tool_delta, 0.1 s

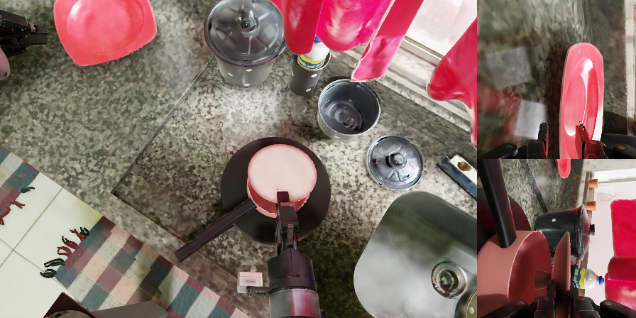R 80 752 146, -3 31 95, -2 -95 31, 14. L -465 865 563, 79 50 36, 45 -87 20, 30. Camera 1108, 0 96 29, 100 0 0

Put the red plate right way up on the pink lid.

R500500500500500500486 L499498504501500499500
